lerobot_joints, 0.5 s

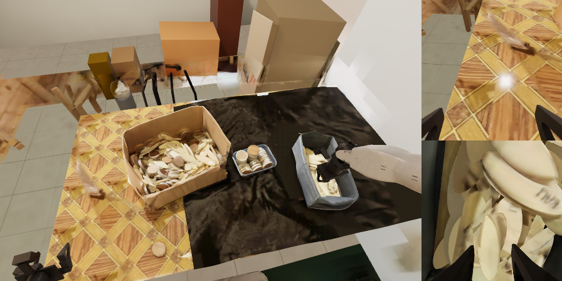R joints -38 -67 78 79 -90 -50 -11, 454 -506 59, 0 -1 -100, 10 -99 1, 36. L joints -34 13 28 -98 17 9 20, 355 536 113, 88 9 -47, 9 -100 -1, 89. Torso joints -276. Base. Head -11 55. Camera 168 47 887, 56 -11 -82, -18 -98 1
{"right_j1.pos": -38.0, "right_j2.pos": -67.2, "right_j3.pos": 78.1, "right_j4.pos": 79.1, "right_j5.pos": -89.6, "right_j6.pos": -50.0, "right_j7.pos": -11.1, "right_grip.pos": 40, "left_j1.pos": -34.2, "left_j2.pos": 13.4, "left_j3.pos": 27.9, "left_j4.pos": -97.5, "left_j5.pos": 16.7, "left_j6.pos": 8.7, "left_j7.pos": 20.0, "left_grip.pos": 99, "t1.pos": -276.0, "forward.pos": 0.0, "left.pos": 0.0, "turn_left.pos": 0.0, "pan.pos": -10.7, "tilt.pos": 54.5}

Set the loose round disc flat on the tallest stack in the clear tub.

{"right_j1.pos": -41.2, "right_j2.pos": -73.4, "right_j3.pos": 76.9, "right_j4.pos": 88.9, "right_j5.pos": -96.0, "right_j6.pos": -54.1, "right_j7.pos": -17.2, "right_grip.pos": 46, "left_j1.pos": -34.2, "left_j2.pos": 13.4, "left_j3.pos": 27.9, "left_j4.pos": -97.5, "left_j5.pos": 16.7, "left_j6.pos": 8.7, "left_j7.pos": 20.0, "left_grip.pos": 99, "t1.pos": -276.0, "forward.pos": -0.1, "left.pos": -0.1, "turn_left.pos": 0.0, "pan.pos": -10.7, "tilt.pos": 54.5}
